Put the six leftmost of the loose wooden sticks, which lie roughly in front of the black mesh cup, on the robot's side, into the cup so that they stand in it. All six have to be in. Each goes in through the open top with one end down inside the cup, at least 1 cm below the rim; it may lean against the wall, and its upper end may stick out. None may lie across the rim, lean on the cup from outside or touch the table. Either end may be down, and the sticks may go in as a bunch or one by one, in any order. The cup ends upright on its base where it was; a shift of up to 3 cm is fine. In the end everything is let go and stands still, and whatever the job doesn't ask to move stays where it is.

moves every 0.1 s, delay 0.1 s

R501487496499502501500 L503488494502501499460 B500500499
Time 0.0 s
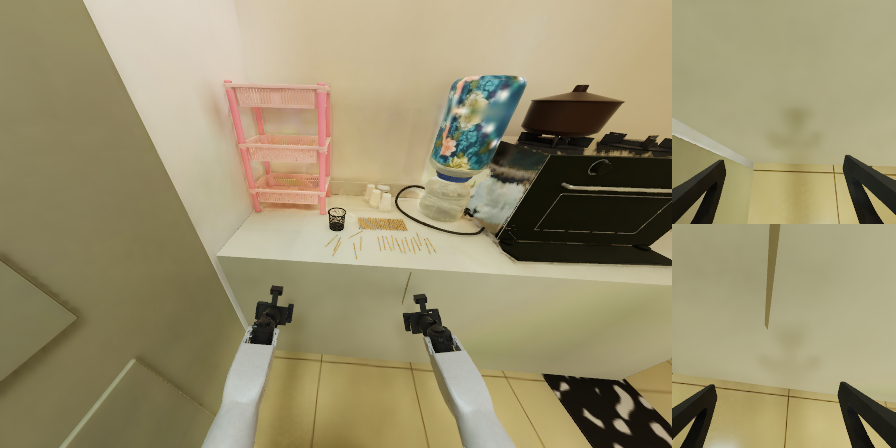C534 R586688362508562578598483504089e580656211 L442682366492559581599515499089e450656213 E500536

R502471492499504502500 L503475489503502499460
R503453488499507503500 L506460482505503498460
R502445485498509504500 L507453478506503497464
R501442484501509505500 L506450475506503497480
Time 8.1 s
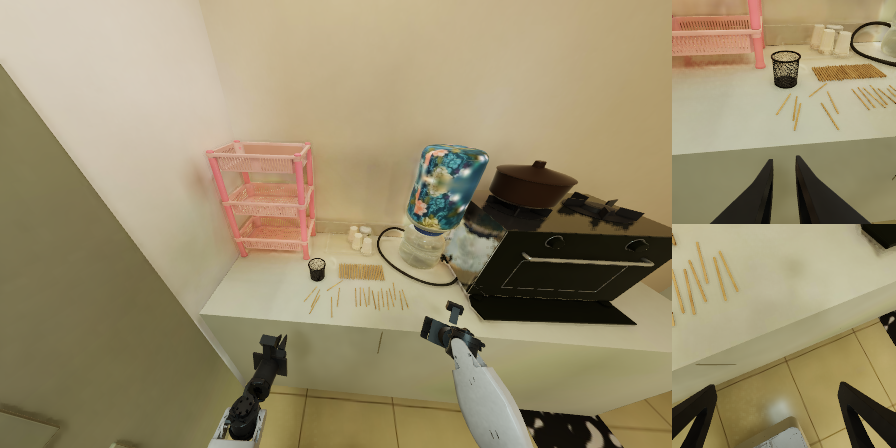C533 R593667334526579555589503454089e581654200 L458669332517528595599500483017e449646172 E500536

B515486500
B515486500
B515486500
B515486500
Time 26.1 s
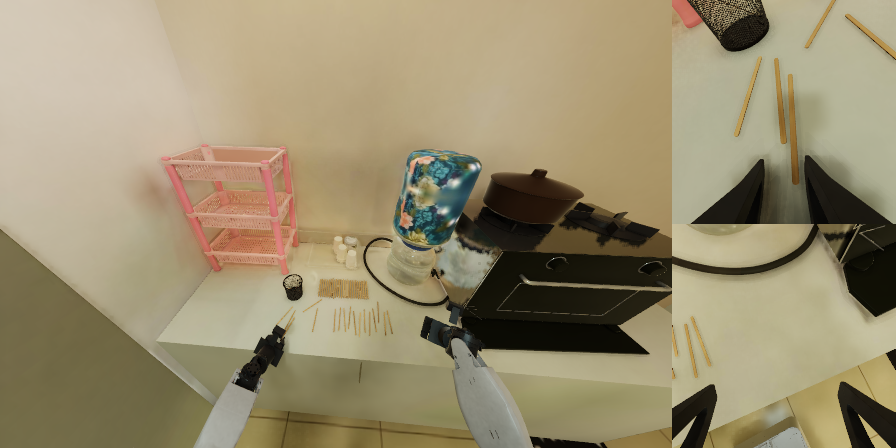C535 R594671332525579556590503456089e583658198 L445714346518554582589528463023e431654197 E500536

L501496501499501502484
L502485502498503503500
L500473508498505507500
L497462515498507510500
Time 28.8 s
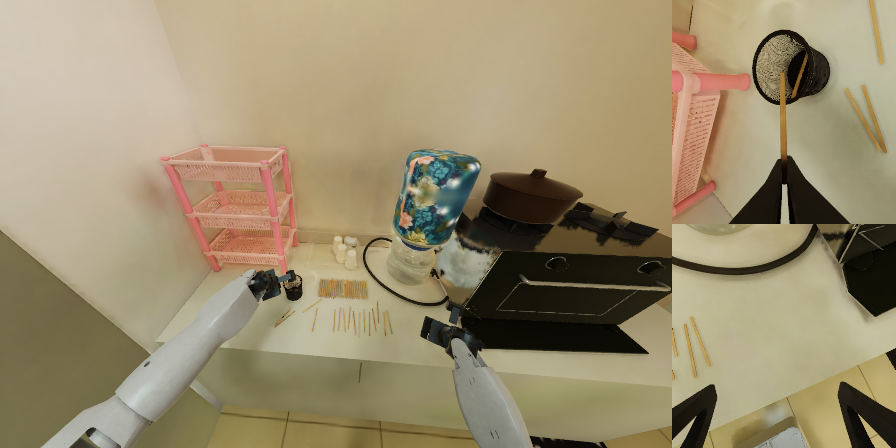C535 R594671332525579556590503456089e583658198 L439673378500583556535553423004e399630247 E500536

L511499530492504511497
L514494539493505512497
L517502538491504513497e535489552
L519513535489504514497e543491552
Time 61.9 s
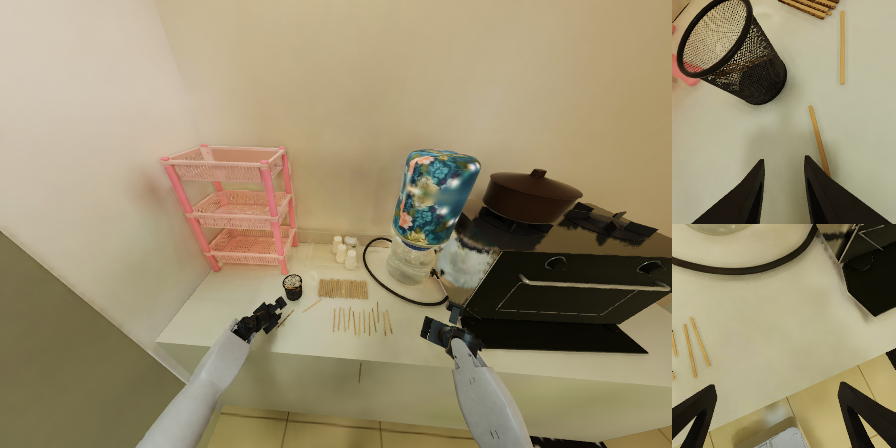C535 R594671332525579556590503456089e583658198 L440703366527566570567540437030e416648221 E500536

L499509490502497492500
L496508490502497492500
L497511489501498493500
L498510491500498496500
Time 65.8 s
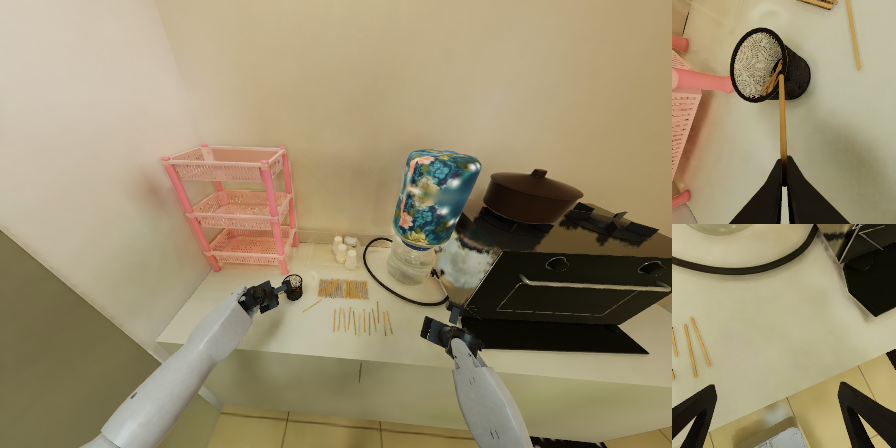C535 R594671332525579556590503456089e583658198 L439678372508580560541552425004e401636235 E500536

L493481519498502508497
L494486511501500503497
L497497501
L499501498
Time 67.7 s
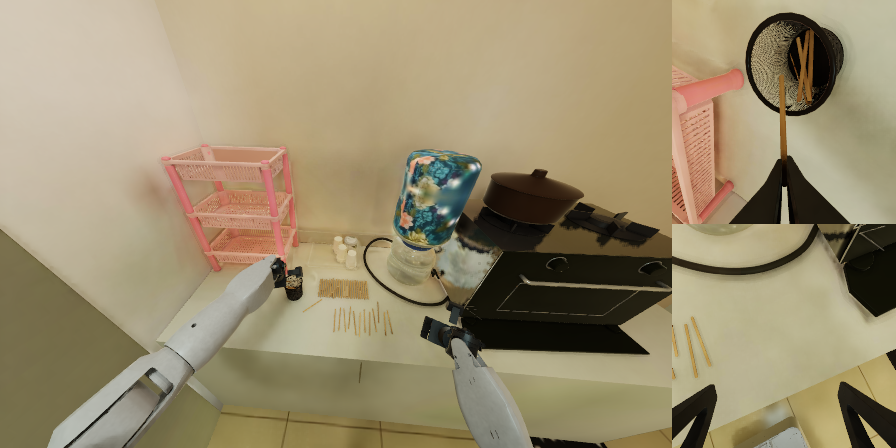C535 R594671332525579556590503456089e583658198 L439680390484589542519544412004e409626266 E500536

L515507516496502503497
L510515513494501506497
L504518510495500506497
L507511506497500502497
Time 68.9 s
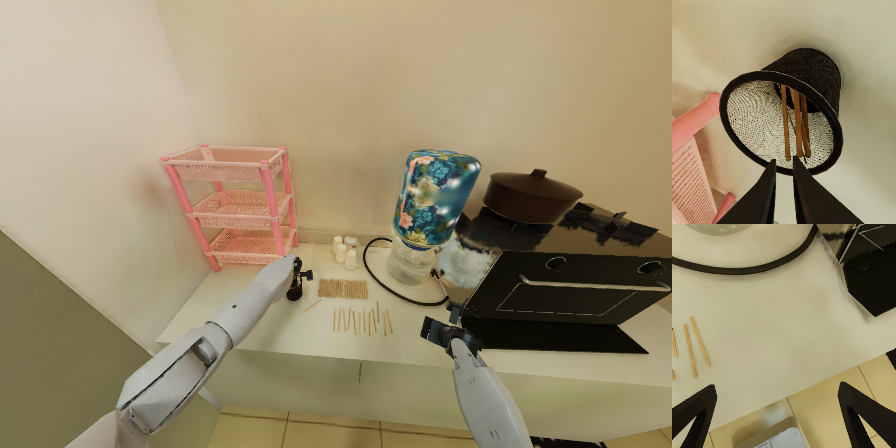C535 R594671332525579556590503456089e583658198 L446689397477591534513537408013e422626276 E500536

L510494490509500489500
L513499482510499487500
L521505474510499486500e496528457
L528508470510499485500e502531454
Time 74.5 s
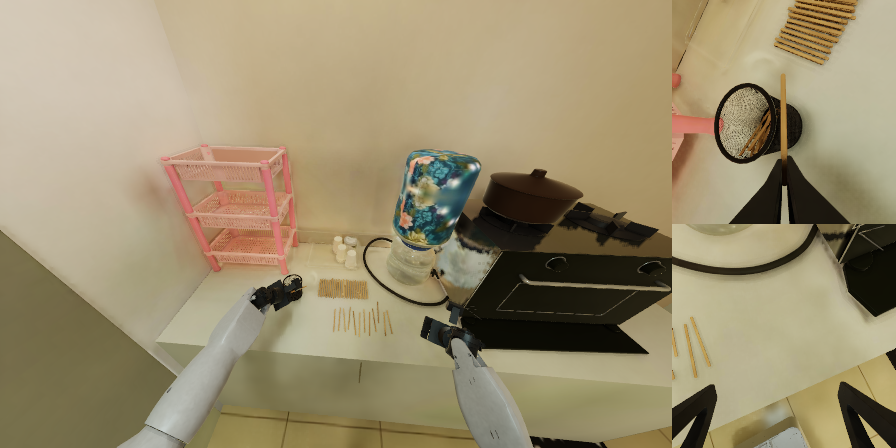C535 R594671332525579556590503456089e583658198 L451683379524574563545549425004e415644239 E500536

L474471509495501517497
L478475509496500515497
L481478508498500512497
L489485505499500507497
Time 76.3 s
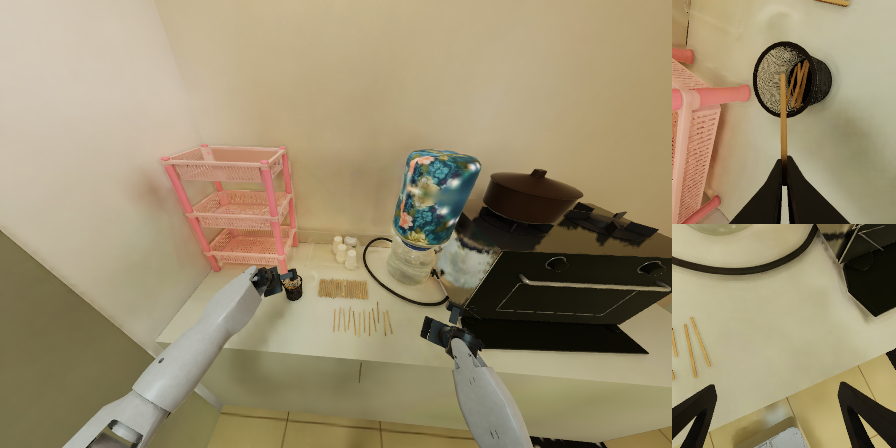C535 R594671332525579556590503456089e583658198 L440674382503583555530552420004e405633250 E500536

L500500525493501511497
L502498531493502512497
L507506531492502512497
L512514528491501512497
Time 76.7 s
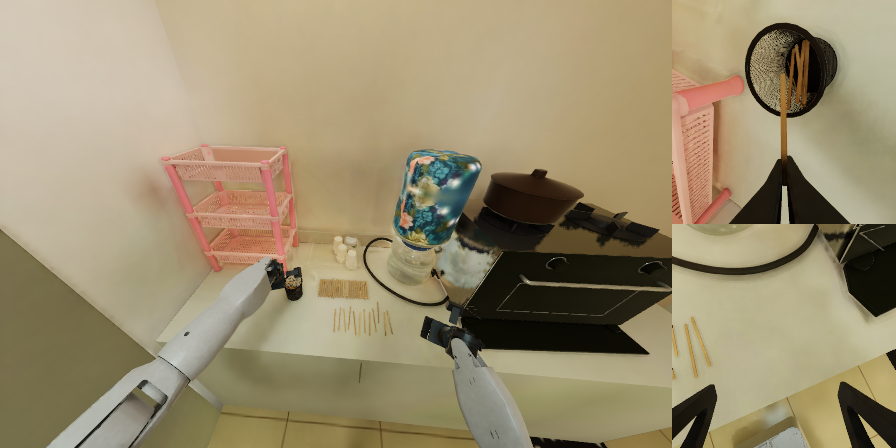C535 R594671332525579556590503456089e583658198 L439678389490589545520546414004e409629262 E500536

L515519521491501509497
L516520517493501507497
L509517510496500505497
L505514504497500502497
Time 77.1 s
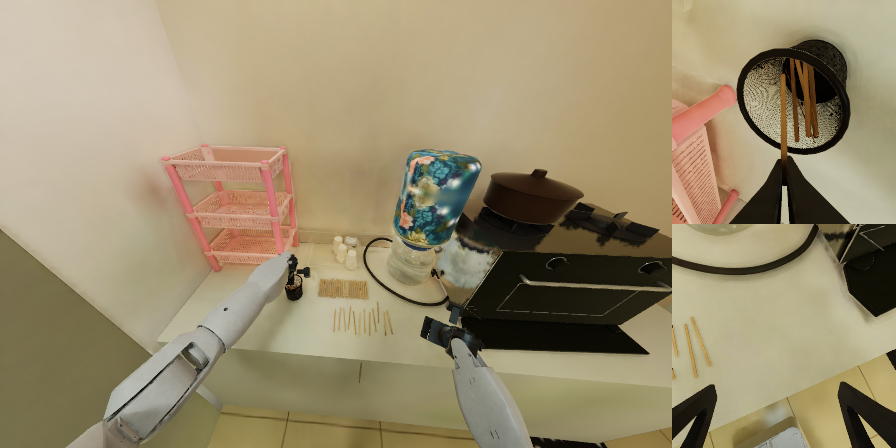C535 R594671332525579556590503456089e583658198 L445686397478591535513538409004e420626275 E500536

L502507501498500500514
L498502501500500500509
L500498502501500500506
L500498500
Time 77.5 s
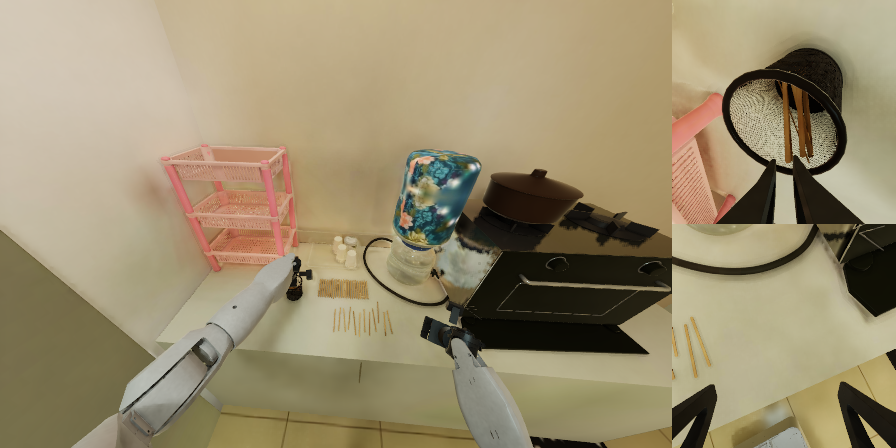C535 R594671332525579556590503456089e583658198 L446690397477592533513536408013e424626277 E500536

hold
hold
L499491500501498498505
L499484499502497496505
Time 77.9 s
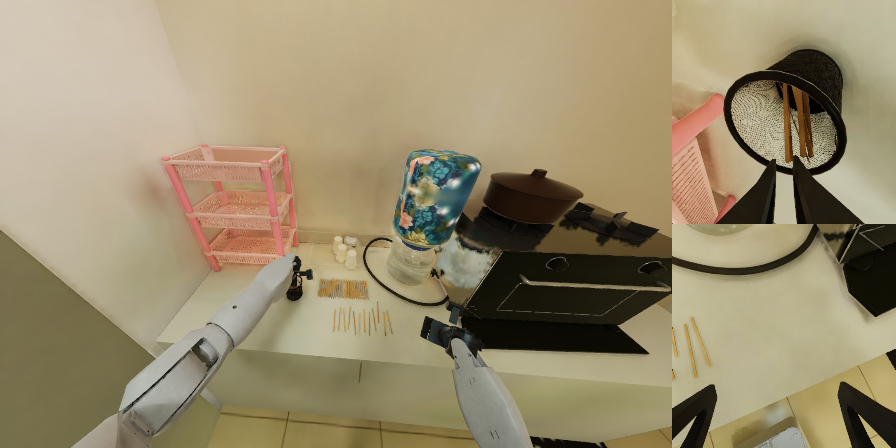C535 R594671332525579556590503456089e583658198 L446689397478592533513536408013e423626277 E500536

L497477495503495493540
L496475489503493491540
L493477481504492489539e484511475
L493479476505492488520e485515468
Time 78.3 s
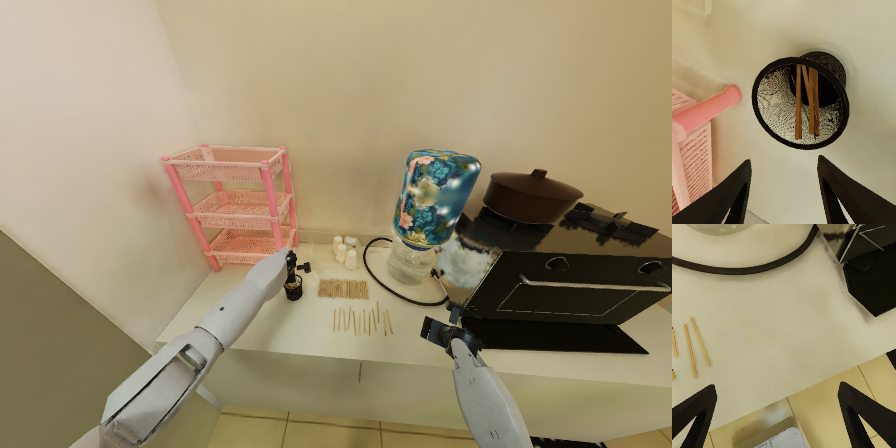C535 R594671332525579556590503456089e583658198 L445679396485592537524540411056e419627273 E500536

L495484471504492488508
L496488469503492489500
L496489475503493490500
L496489480503494492500e500515474
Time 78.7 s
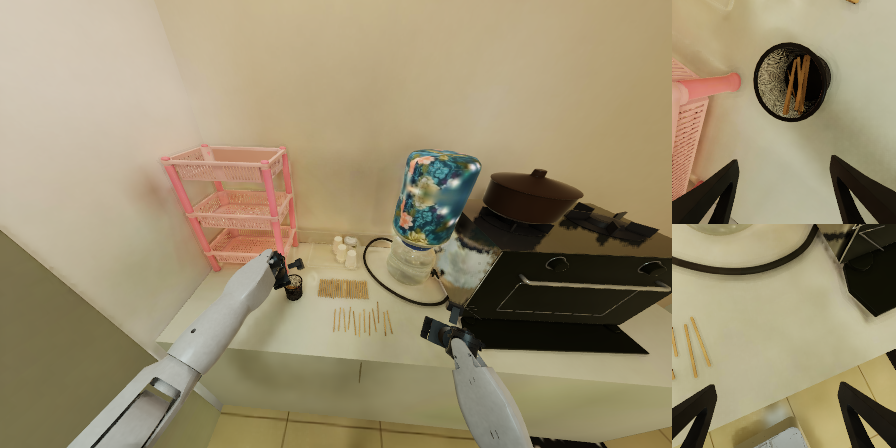C535 R594671332525579556590503456089e583658198 L443671386495591542541540418069e413632261 E500536

L498495488502497496500e504511484
L501502493
L509505496
L504501499
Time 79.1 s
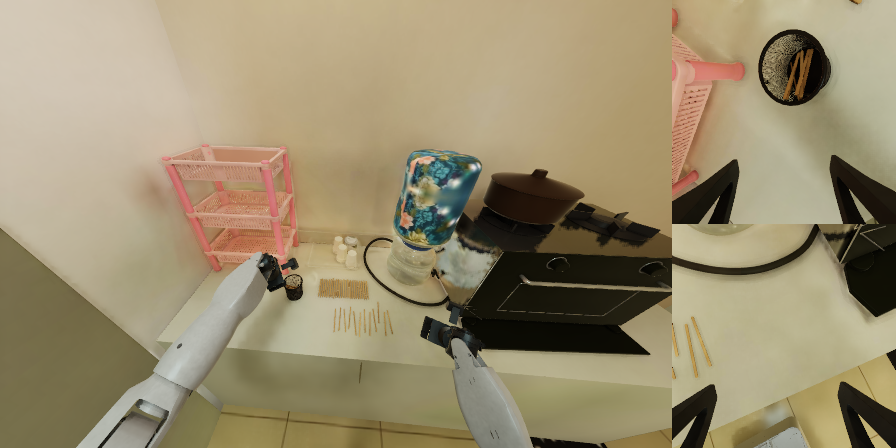C535 R594671332525579556590503456089e583658198 L440668383497589545546541421069e412635256 E500536

L502499499
hold
hold
hold
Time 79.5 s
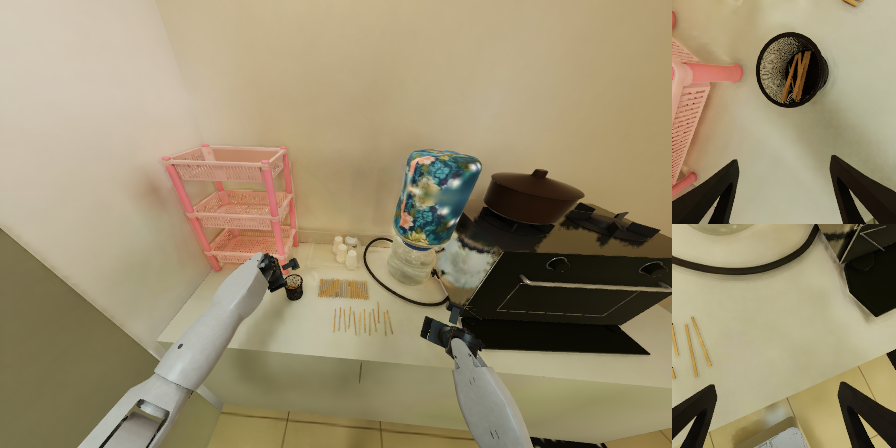C535 R594671332525579556590503456089e583658198 L440668383497590544546541421069e413635256 E500536

hold
hold
hold
hold
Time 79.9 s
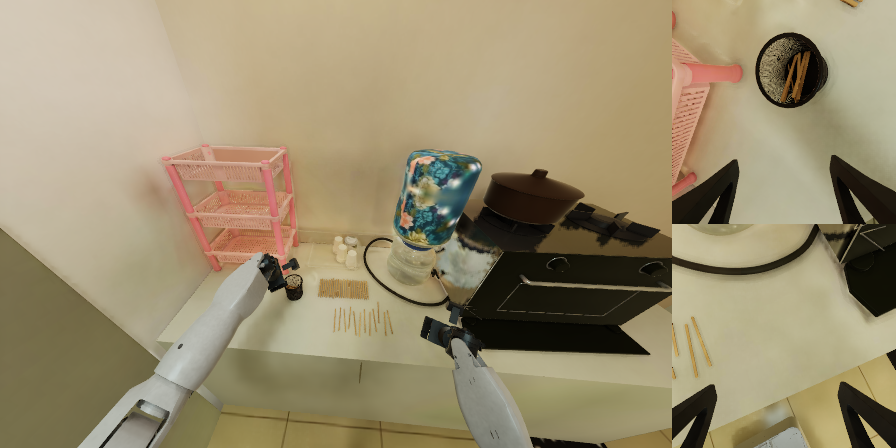C535 R594671332525579556590503456089e583658198 L440668383497590544546540421069e413635256 E500536

hold
hold
hold
hold
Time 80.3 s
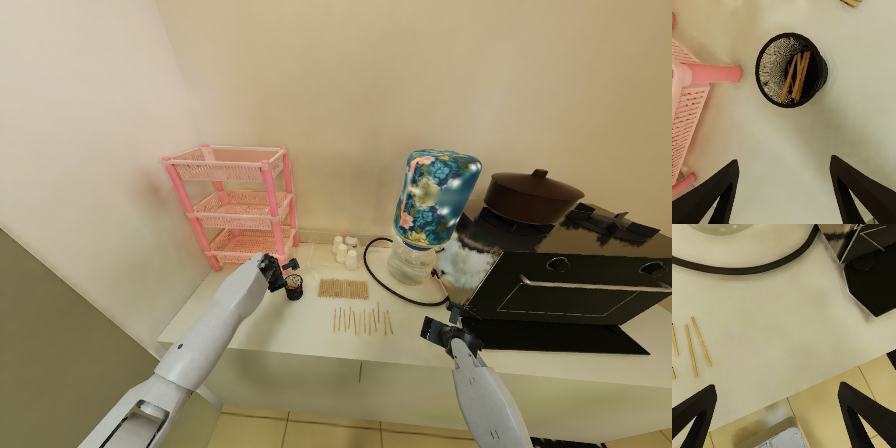C535 R594671332525579556590503456089e583658198 L440668383497590544546540421069e413635256 E500536

done
